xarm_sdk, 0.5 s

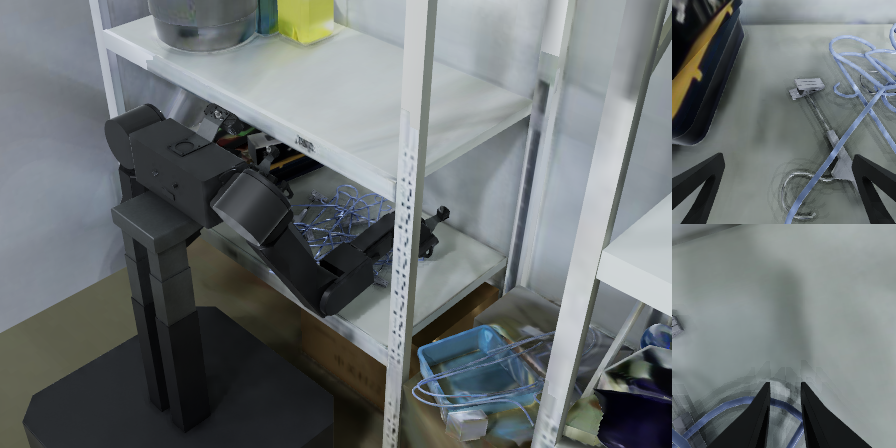R 577 -198 28, 50 3 -87, -18 -98 -13, 23. L 440 240 88, 78 0 -63, 0 -100 -1, 99. Camera -833 -1286 1410, 57 57 -59, 71 -70 0
right.set_servo_cartesian([577.3, -198.3, 28.0, -171.1, -28.9, -14.5])
right.set_gripper_position(194)
left.set_servo_cartesian([440.3, 240.3, 88.2, -179.4, -51.0, -0.4])
left.set_gripper_position(842)

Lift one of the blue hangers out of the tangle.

right.set_servo_cartesian([539.7, -132.8, 21.8, -170.8, -28.5, -13.6])
right.set_gripper_position(201)
left.set_gripper_position(840)
